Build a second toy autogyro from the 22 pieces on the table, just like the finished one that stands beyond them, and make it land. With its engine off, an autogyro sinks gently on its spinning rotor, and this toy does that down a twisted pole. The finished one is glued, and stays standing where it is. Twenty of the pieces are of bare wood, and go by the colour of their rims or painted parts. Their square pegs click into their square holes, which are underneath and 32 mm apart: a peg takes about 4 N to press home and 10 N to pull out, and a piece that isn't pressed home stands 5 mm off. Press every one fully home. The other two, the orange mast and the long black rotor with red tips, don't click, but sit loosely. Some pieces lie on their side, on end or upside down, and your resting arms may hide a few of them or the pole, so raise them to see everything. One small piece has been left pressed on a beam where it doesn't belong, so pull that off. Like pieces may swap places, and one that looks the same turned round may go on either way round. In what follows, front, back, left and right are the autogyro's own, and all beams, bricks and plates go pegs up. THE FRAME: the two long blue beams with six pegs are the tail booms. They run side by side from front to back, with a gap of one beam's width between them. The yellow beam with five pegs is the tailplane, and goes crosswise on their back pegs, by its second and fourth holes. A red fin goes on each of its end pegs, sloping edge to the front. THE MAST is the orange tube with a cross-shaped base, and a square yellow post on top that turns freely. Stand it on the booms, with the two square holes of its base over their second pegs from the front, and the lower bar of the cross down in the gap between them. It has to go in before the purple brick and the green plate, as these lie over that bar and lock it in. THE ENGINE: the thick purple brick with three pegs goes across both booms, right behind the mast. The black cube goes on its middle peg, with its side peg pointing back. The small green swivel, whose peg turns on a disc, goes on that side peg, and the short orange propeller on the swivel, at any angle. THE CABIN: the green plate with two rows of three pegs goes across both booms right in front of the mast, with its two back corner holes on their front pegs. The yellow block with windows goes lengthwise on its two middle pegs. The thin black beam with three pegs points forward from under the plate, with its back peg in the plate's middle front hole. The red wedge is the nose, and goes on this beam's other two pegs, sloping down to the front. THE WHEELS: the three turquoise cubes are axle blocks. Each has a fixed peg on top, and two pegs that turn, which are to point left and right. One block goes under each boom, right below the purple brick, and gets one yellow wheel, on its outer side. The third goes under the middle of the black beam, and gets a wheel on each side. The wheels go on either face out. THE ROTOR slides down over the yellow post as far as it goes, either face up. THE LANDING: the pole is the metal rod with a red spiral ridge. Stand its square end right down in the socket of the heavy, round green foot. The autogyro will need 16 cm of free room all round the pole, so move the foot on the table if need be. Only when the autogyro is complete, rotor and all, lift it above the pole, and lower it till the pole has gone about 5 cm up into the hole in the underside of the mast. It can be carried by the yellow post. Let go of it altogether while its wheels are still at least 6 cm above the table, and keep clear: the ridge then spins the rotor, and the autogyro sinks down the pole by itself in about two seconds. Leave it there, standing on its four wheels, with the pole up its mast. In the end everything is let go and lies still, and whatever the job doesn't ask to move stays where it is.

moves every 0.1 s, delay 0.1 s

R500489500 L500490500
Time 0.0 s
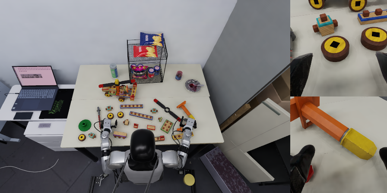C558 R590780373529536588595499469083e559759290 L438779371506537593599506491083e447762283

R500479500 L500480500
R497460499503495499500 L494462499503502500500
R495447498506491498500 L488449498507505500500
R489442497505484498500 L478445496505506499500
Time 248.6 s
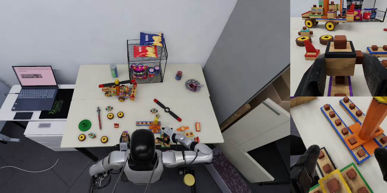C558 R531768339427557539547500588070e584711293 L469771338497502600600499503042e433751277

L500506497
L501504497
L501503498
L501503498
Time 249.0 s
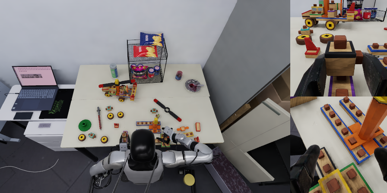C558 R531768339427557539547500588070e584711293 L469773338497501600600499503042e434751277

L502502498
L502501499
L502500499
hold
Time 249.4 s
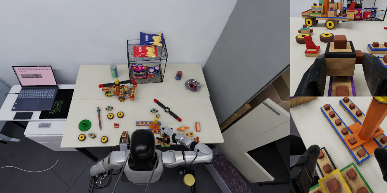C558 R531768339427557539547500588070e584711293 L469773337497501600600499503042e434752276

hold
hold
hold
hold
hold
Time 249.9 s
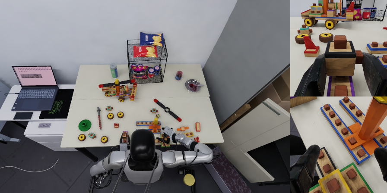C558 R531768339427557539547500588070e584711293 L469773337498501600600499502042e434752276

hold
L500501500
hold
L500502500
L500503500
L499503500
L498503500
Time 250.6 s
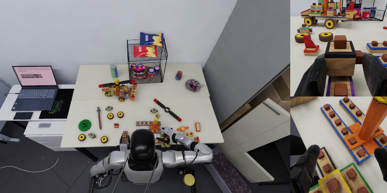C558 R531768339427557539547500588070e584711293 L469774337498501600600498502042e434752276

L499503501
L500503502
L501503501
L501503500
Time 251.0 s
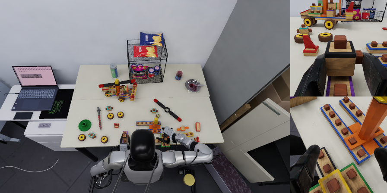C558 R531768339427557539547500588070e584711293 L469774337498500600600498502042e435752277

hold
L500501499
L499501498
L499501498
L498500499
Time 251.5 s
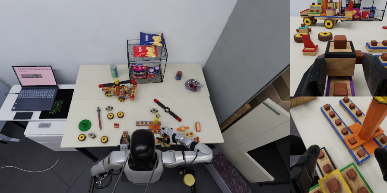C558 R531768339427557539547500588070e584711293 L470774337498500600600498502042e435752276

L497501500
L497501501
L498501502
L499502502
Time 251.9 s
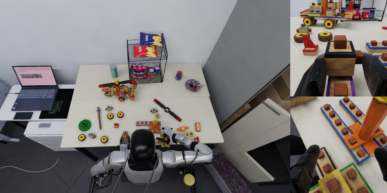C558 R531768339427557539547500588070e584711293 L469774337498500600600498502042e435752276

L499504501
L499504501
L499502501
hold
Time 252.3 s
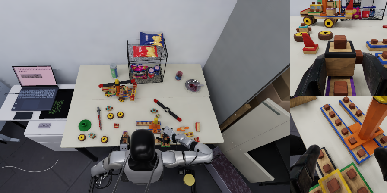C558 R531768339427557539547500588070e584711293 L469775337498501600600499502042e435753276

hold
L499504501
L499507500499499501490
L498508499
L498510499498499502490
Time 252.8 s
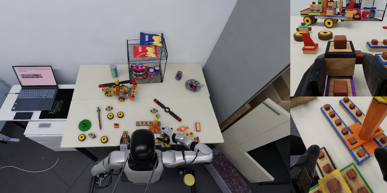C558 R531768339427557539547500588070e584711293 L469776337498500600600498502042e435753277

L498510498497500502490
L499508498498500502490
L499507499498500503490
L498507499498500503490
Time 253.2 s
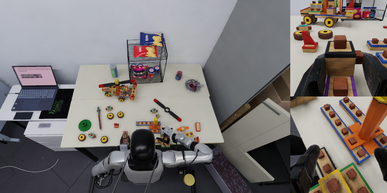C558 R531768339427557539547500588070e584711293 L469776337498500600600497502042e436754277

L498507499497499503490
L498507499497499503490
L499506499497499503490
L499506499497499503490
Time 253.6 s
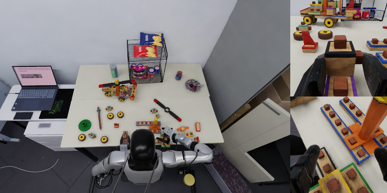C558 R531768339427557539547500588070e584711293 L469776337498499600600497502042e436754277

L498506499498499503490
L498506499
L498506499
L499506499497500502490
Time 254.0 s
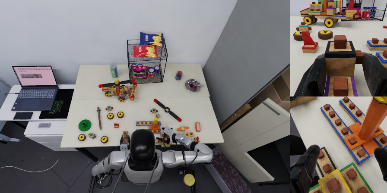C558 R531768339427557539547500588070e584711293 L469776337498499600600498502042e436754277

L499506499497500502490
L498506499497500502490
L498503500498499502490
L498500501499499501490
L499498502
L499498501500500500490
L499499500500500500515
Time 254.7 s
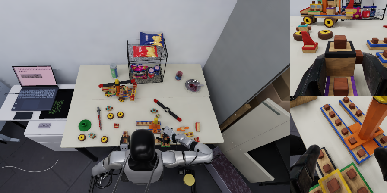C558 R531768339427557539547500588070e584711293 L470776337498500600600499502042e436754277

L499499500500500500515
L499500500500500500513
hold
hold
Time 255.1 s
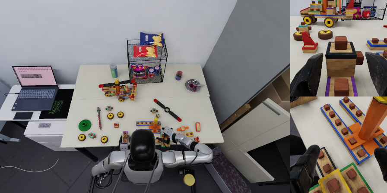C558 R531768339427557539547500588070e584711293 L469776338498500600600498502055e436753277

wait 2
L499495491
L500490482
L502471489505500496500
L505456502509500492500
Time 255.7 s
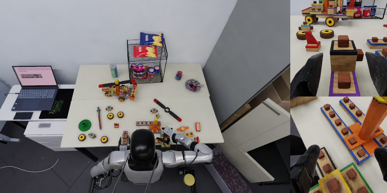C558 R531768339427557539547500588070e584711293 L469774334497501600600498503056e434752275

L504452514505500489489
L502468512501500492489e495494498
L501486507498499496494e499497496
L500496502
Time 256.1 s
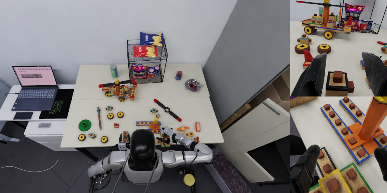C558 R531768339427557539547500588070e584711293 L469762337497497600599489503046e432749275

L501498501
hold
L501498501
hold
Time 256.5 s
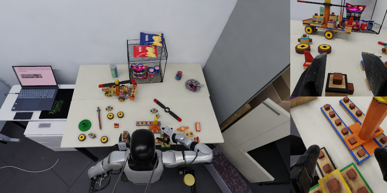C558 R531768339427557539547500588070e584711293 L469762337496497600599489503046e432749274

hold
hold
hold
L501494513497504504500
L503487526493508508500
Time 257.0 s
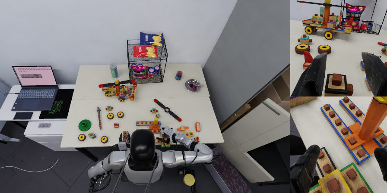C558 R531768339427557539547500588070e584711293 L470761338497497600599489503046e431748275

L503487526492508508500
L504489525490509508500
L503489527489510510500
L502488527488512512500
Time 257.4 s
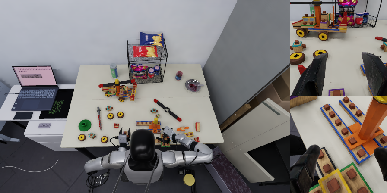C558 R531768339427557539547500588070e584711293 L471757347508507599600499492046e426743282

L503490524487512512500
L502492521487512513500
L502492519488512513500
L501493516488511513500
